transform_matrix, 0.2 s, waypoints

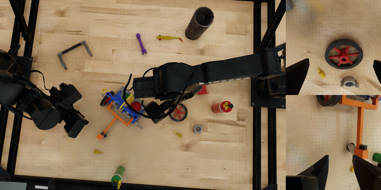R 161 -180 71, 23 55 -80, 48 65 59, 29. L 92 122 66, 23 17 -96, -65 76 -2, 79. Camera 148 21 756, -12 -1 -99, -7 100 0
right matrix: -0.848 0.476 0.235 0.161 0.520 0.654 0.550 -0.180 0.108 0.588 -0.802 0.071; gripper: 0.029
left matrix: -0.722 -0.652 0.231 0.092 -0.630 0.758 0.169 0.122 -0.285 -0.023 -0.958 0.066; gripper: 0.079

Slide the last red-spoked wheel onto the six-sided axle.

right matrix: -0.612 0.760 0.219 0.169 0.721 0.422 0.549 -0.180 0.325 0.493 -0.807 0.070
left matrix: -0.697 -0.628 0.346 0.087 -0.564 0.778 0.276 0.127 -0.443 -0.003 -0.897 0.065; gripper: 0.080
